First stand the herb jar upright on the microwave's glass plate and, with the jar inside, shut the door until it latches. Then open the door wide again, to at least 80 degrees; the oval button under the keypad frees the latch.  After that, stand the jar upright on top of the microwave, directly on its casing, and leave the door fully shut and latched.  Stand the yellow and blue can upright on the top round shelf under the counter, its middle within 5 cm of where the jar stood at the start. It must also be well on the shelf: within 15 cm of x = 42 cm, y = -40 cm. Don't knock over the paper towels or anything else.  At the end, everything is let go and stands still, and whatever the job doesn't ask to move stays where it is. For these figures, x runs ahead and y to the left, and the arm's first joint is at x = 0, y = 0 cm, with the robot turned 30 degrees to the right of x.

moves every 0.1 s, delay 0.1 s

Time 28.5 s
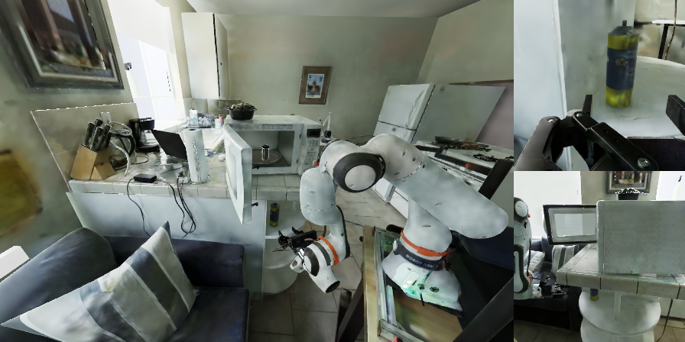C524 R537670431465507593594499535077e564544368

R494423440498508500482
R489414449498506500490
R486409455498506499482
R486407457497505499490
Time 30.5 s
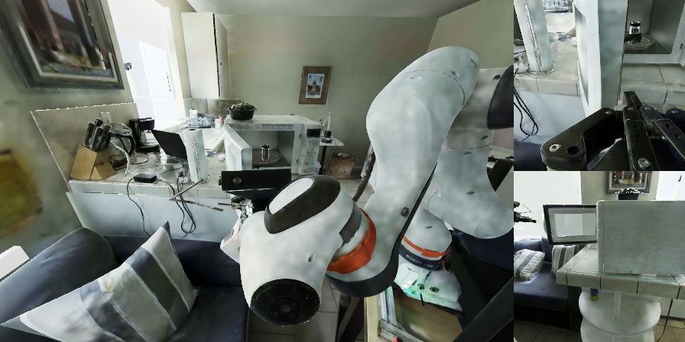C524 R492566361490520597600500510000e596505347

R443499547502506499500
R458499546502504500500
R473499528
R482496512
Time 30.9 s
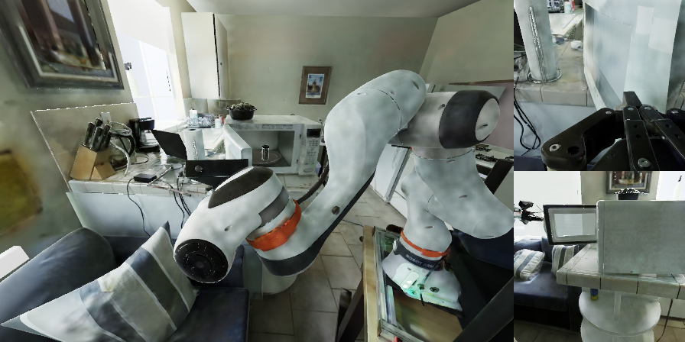C524 R477567374497520598600499503000e584514348

R488495502
R491495498
R491496499
R492496499
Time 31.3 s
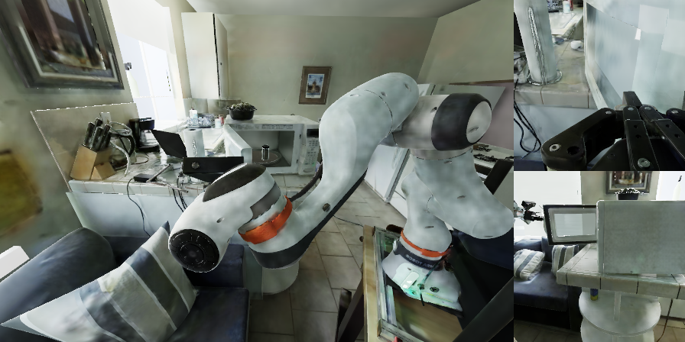C524 R475566376498520598600499502000e583515349

R492496500
R492496500
R492496500
R492496500
R493497500
R495499500
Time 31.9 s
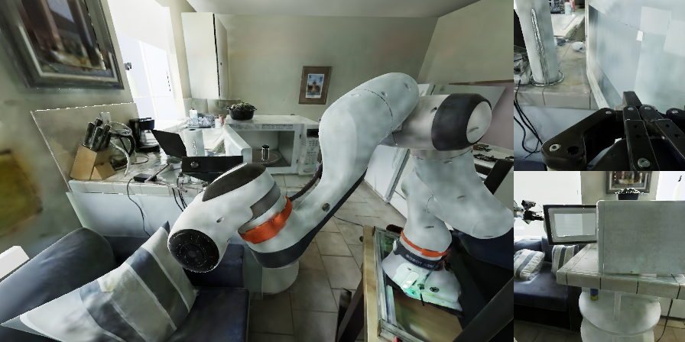C524 R474565376497520598600499503000e583515349

R496500500
R498501500
hold
hold
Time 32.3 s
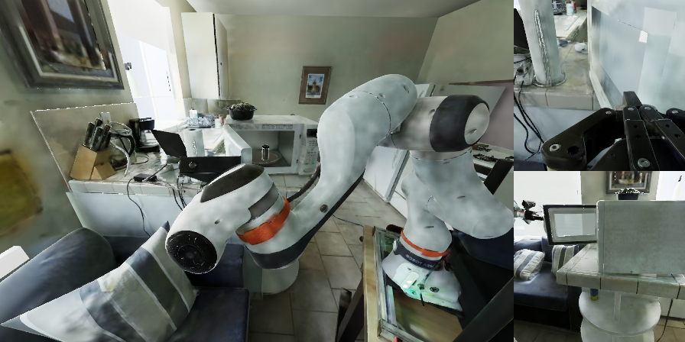C524 R473566376497519598600500504000e582516349

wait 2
R511499505
R521499510
R530499515
R539499518
R551499524
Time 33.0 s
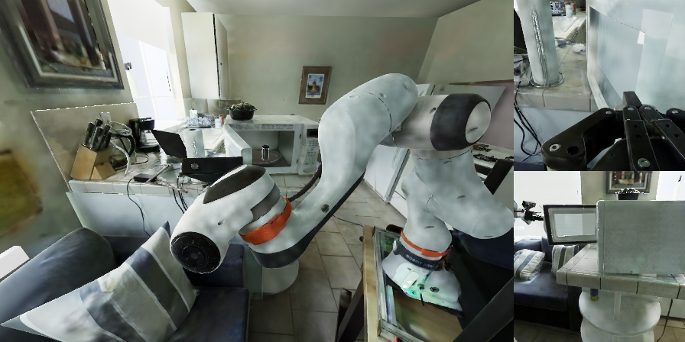C524 R475566377497518598600498504000e584514350

R562500529498499502500
R578500536497499502500
R591500541498498503500
R601500551498499503500
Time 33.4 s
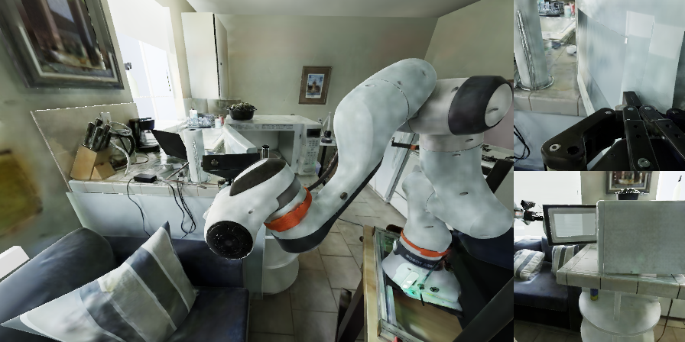C524 R486565383495518598600497505000e594506353

R606501558498499503500
R607503565498499503500
R606503566498499503500
R602504568498499503500
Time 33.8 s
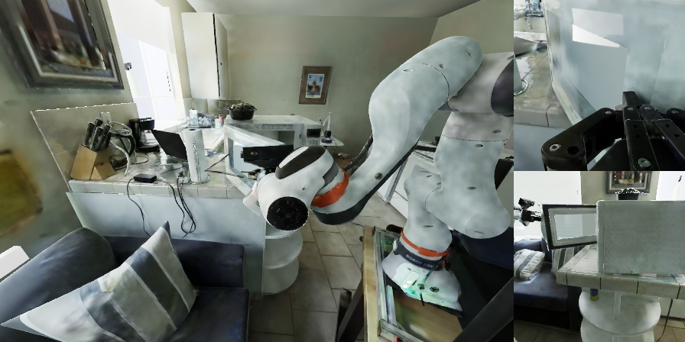C524 R508564398493518598600497507000e616495356

R596503570498499503500
R587503575499498504500
R581503577500498503500
R573504580500498503500
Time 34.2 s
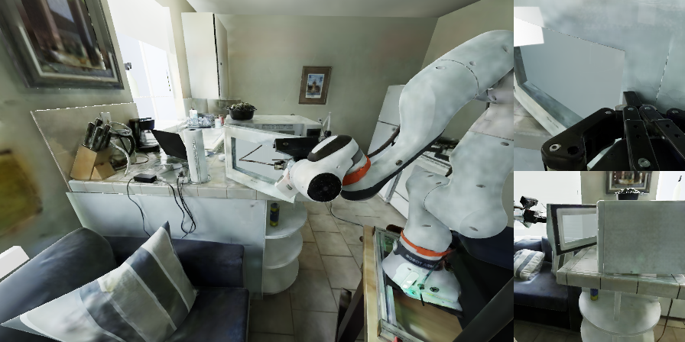C524 R529564420492519598600498508000e639491357

R566504581
R557505582499498502500
R551505583
R540506574
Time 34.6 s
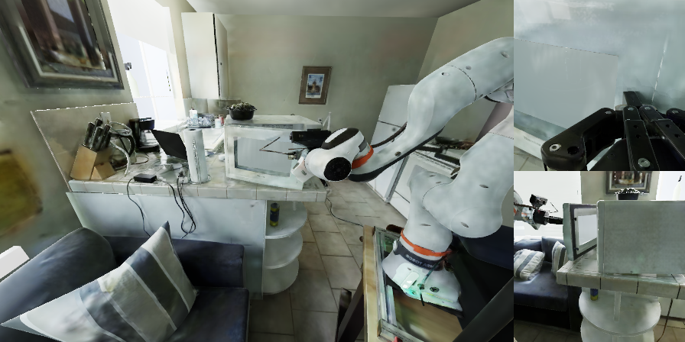C524 R544563446490518598599498511000e652491357

R532507565498499502500
R520508552498499502500
R511508545498499503500
R503509537498500503500
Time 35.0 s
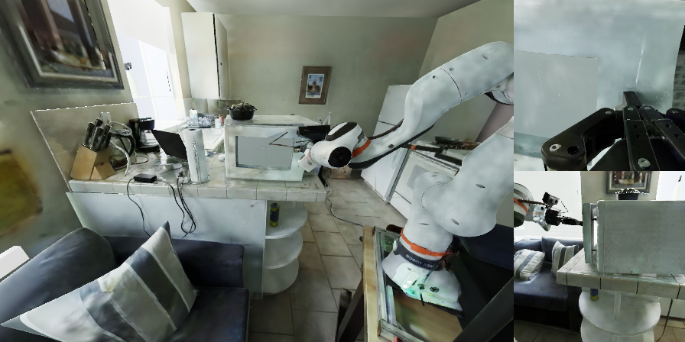C524 R553563466489518598599497512000e654491359

R499510533498501504500
R498511525498501504500
R498511519498501504500
R500510518498501504500
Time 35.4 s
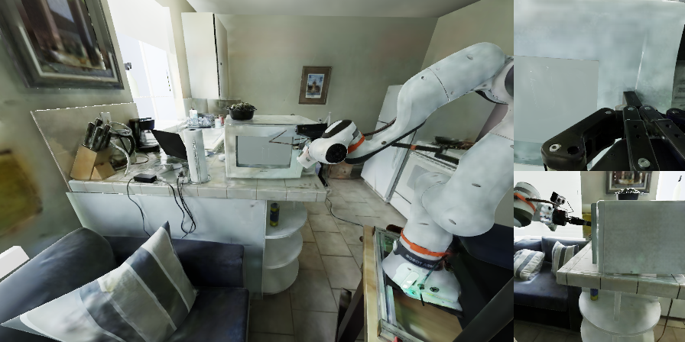C524 R552563474488518598599496513000e650491361

R502509520498501504500
R502509521497501504500
R502509521497501503500
R502509521498502503500
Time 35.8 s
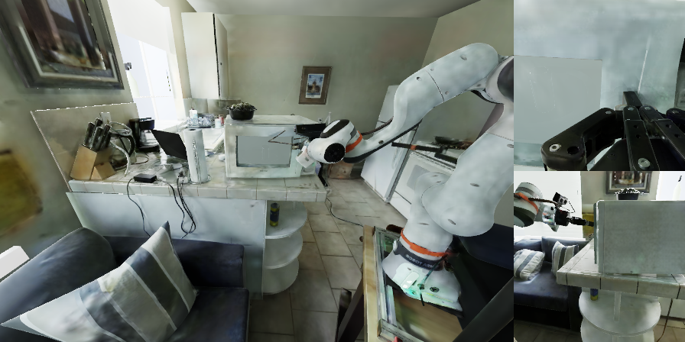C524 R552563477488518598599497513000e649491362

R502509521498502503500
R501509520498501503500
R502508520498501504500
R502508520498501504500
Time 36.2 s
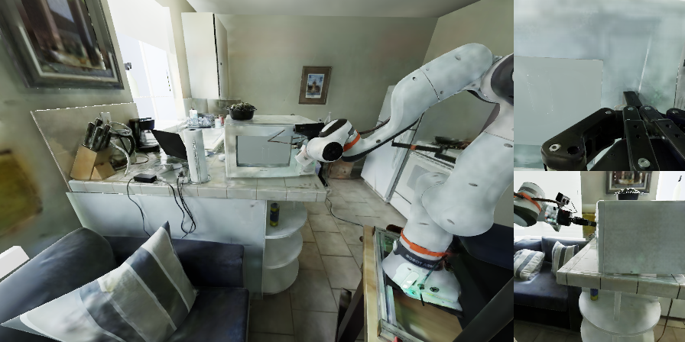C524 R552563479488518598599496513000e647491363

R502508520498502504500
R503508520498502504500
R503508520498502503500
R503508520498502503500
R503508520498502503500
R503508520498502503500
R503508520498502503500
R507510504496503503500
R511513488494503503500
R522526470491505503500
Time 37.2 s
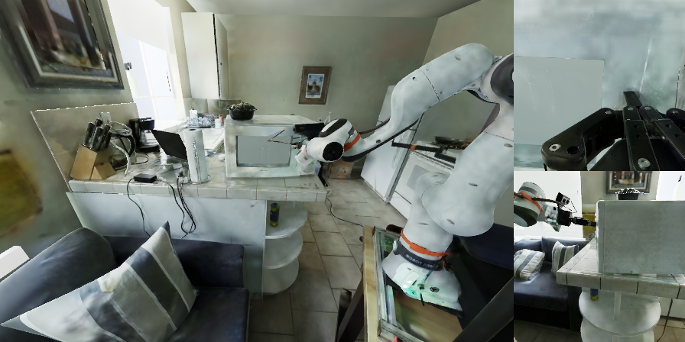C524 R551563479487518597599497513000e647491363

R532539453488506502500
R543555454487506501500
R552565463487506501500
R556567477489506501500
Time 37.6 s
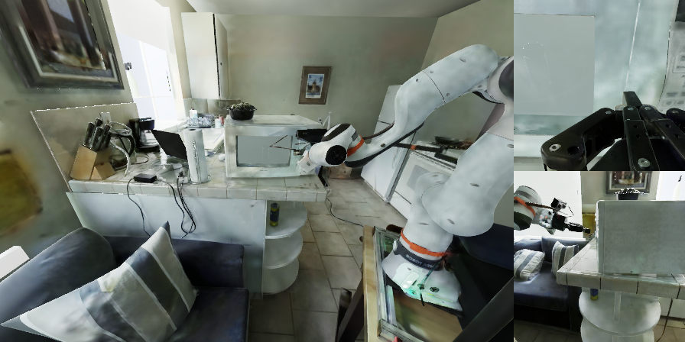C524 R556574471490527596599498511000e649491362

R555568486489507503500
R546560491490506503500
R539555494491505504500
R530545495493504504500
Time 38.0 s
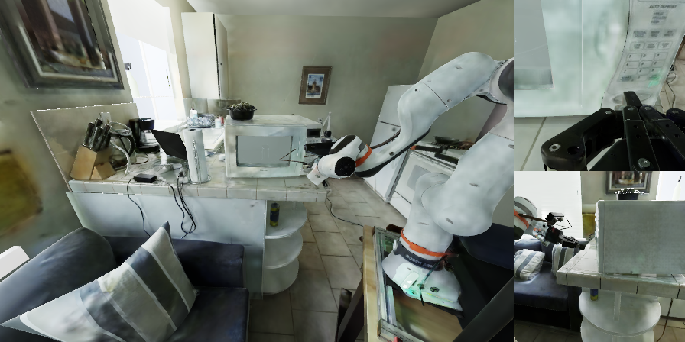C524 R569590468495536593600496506000e650491362

R524539495494503504500
R517528494495503504500
R513519494496502504500
R510513494497502504500
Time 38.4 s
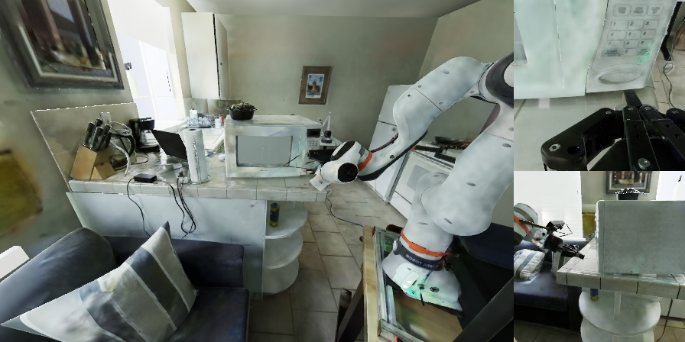C524 R574599469497539592600496505000e647491364

R509510494498502504500
R509509494498502504500
R509509494498502504500
R509509494498502504500
R509509494498502504500
R509510494498502504500
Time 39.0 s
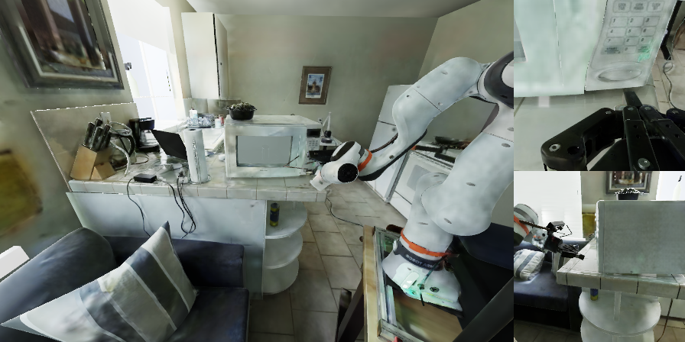C524 R574599469497539592600496505000e647491364

R508509494498502504500
R506506495498501503500
R503503496
R502502497
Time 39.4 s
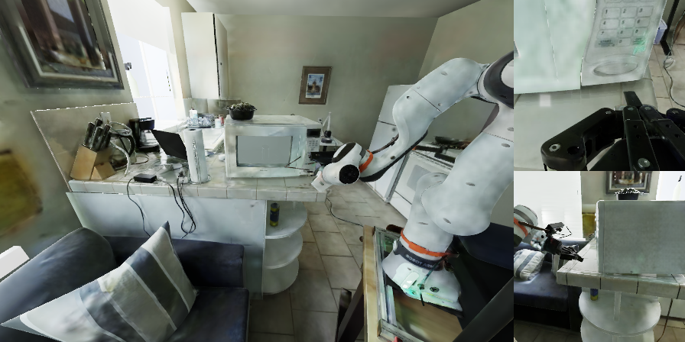C524 R575601468497541591600499504000e647491364

R502501497
R502501497
R503501497
R503501498
R503501498
R502501497
R502501497
R502501497
R502501497
R502501497
R502500497
R502500498
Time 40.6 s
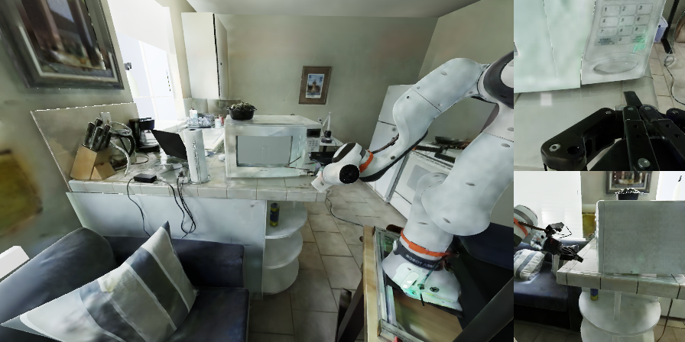C524 R575602468497541591600500503000e647491364

R502499498
R501498498
R501498499
R501498499
R499501511
R497505523
R495509535
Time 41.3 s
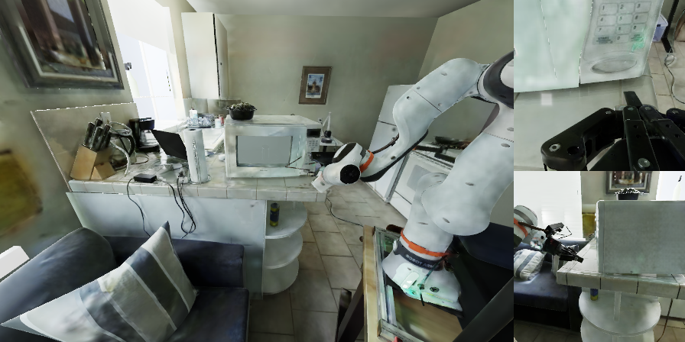C524 R576602468497541591600500504000e646491365

R493513544
R491513541
R491512534
R490509527
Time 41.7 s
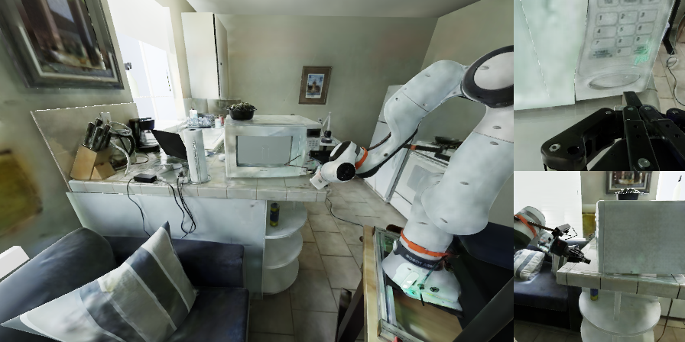C524 R576604477497541591600501503000e641491369

R491506523
R492503521
R493502521
R494502521
